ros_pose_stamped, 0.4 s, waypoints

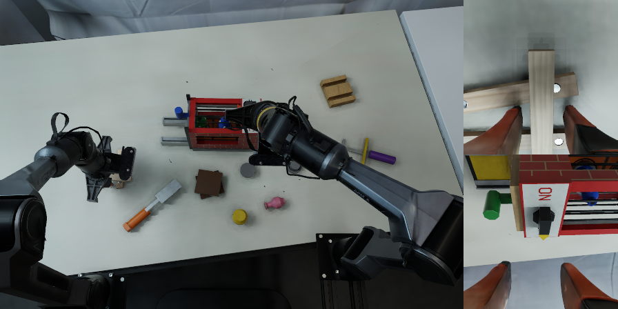R 319 -124 213, 57 -2 -82, 15 98 8, 34. L 279 263 20, -1 0 -100, -97 23 1, 30. Camera 6 -2 869, 32 -7 -94, -14 -99 2
right_pose: {position: {x: 0.3188, y: -0.1241, z: 0.2132}, orientation: {x: 0.086, y: 0.950, z: 0.015, w: 0.300}}
right_gripper: {position: 0.0343}
left_pose: {position: {x: 0.2791, y: 0.2626, z: 0.0198}, orientation: {x: 0.621, y: -0.784, z: -0.001, w: 0.004}}
left_gripper: {position: 0.0304}

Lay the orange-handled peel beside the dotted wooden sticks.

right_pose: {position: {x: 0.2952, y: -0.0711, z: 0.1953}, orientation: {x: 0.166, y: 0.964, z: 0.041, w: 0.201}}
left_pose: {position: {x: 0.2807, y: 0.2626, z: 0.0200}, orientation: {x: 0.624, y: -0.782, z: -0.002, w: 0.005}}
left_gripper: {position: 0.0078}
